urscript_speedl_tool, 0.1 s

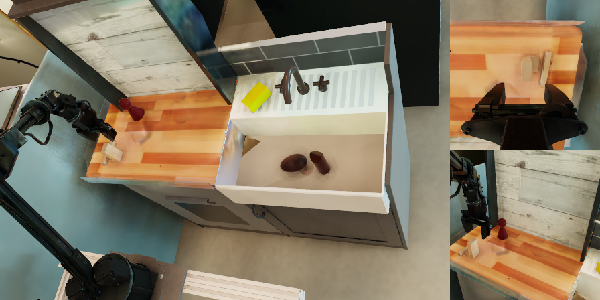R -628 623 471, 0 100 0, -98 0 21, 55. Camera 792, -38 80 46, 90 43 0

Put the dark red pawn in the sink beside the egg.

speedl(in_tool([-0.214, -0.041, -0.096, 0.00, 0.00, 0.00]), a=5)
rq_move(0)
